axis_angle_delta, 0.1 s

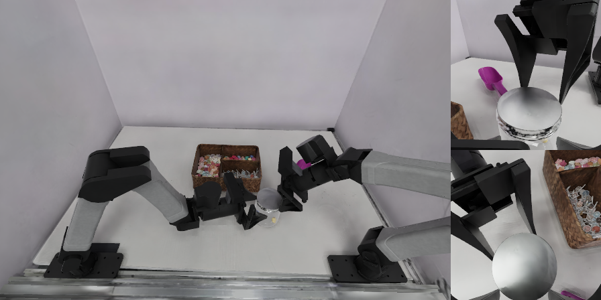R 162 -180 103, 13 66 -74, 97 -24 -4, 61. L 163 -108 66, 30 -95 -11, -95 -30 -1, 70. Camera -250 2 678, 75 0 -66, 1 -100 1

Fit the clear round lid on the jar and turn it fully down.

right position: -0.5 -0.2 -0.7; rotation: -0.11 0.23 -0.97 4.7; gripper: 5.6
left position: 0.0 0.0 0.0; gripper: 5.6
